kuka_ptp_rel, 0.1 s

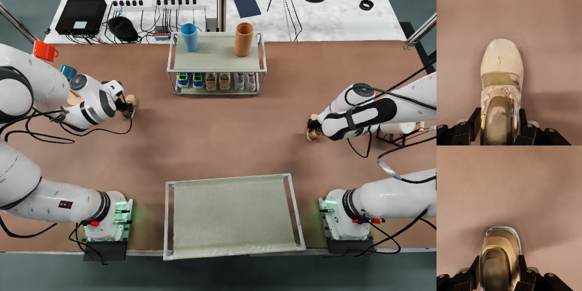R joints 2 4 6 -163 -2 168 -157, 362 -469 32, 1 0 -100, 23 97 0, 48. L joints -9 17 3 -148 -29 180 26, 499 523 34, 26 -2 -96, -6 -100 1, 49. Camera -50 18 932, 35 1 -94, -1 -100 -1

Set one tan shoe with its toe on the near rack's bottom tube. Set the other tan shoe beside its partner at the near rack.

R: PTP_REL {A1 -0.08, A2 -1.92, A3 0.26, A4 0.35, A5 0.79, A6 -2.38, A7 -0.58}
R: GRIP(8.6)
L: PTP_REL {A1 -3.44, A2 -1.88, A3 3.82, A4 -0.48, A5 1.44, A6 -1.60, A7 -1.37}
L: GRIP(9.2)
